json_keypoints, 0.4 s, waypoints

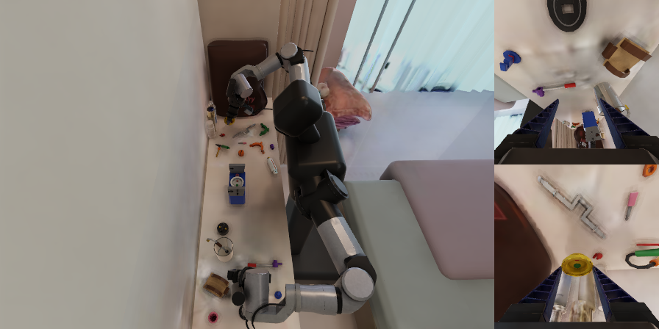R 344 -460 87, 18 -15 -97, 17 98 -12, 61. L 234 384 93, 11 -41 -91, 99 -3 13, 85. Camera 231 654 1118, 1 -61 -79, -100 -1 0
{"right": {"points": [321.8, -442.0, 203.5, 336.7, -499.6, 91.6, 350.7, -419.9, 82.1]}, "left": {"points": [221.2, 432.5, 202.1, 286.5, 382.3, 100.2, 182.1, 385.2, 86.3]}}

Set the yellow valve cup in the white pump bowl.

{"right": {"points": [314.2, -339.4, 249.8, 338.8, -368.8, 134.3, 318.3, -334.7, 128.3]}, "left": {"points": [209.0, 357.1, 206.8, 280.5, 272.6, 138.6, 183.6, 269.0, 114.6]}}
